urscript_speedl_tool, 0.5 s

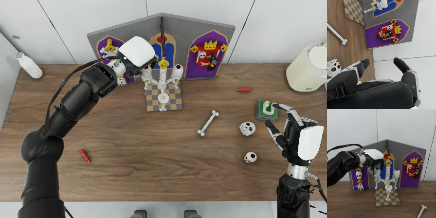R 319 599 249, -42 36 83, 10 -89 44, 49, tips -11 119 180, -8 189 174, -12 129 110, -34 125 105, -51 127 109. L -62 639 434, 9 99 7, 83 -12 55, 35, tips 54 128 170, 50 185 164, 41 131 105, 62 128 97, 78 128 96. Camera 849, 0 91 41, 100 0 0

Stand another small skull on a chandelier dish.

speedl(in_tool([0.000, 0.000, 0.000, 0.00, 0.00, 0.00]), a=5) # right
rq_move(113) # right
set_thumb([0.000, 0.000, 0.000]) # right
set_index([0.000, 0.000, 0.000]) # right
set_middle([0.000, 0.000, 0.000]) # right
set_ring([0.000, 0.000, 0.000]) # right
set_little([0.000, 0.000, 0.000]) # right
speedl(in_tool([-0.009, 0.004, 0.012, -0.06, -0.08, -0.01]), a=5) # left
rq_move(255) # left
set_thumb([0.000, 0.000, 0.000]) # left
set_index([0.000, 0.000, 0.000]) # left
set_middle([0.000, 0.000, 0.000]) # left
set_ring([0.000, 0.000, 0.000]) # left
set_little([0.000, 0.000, 0.000]) # left
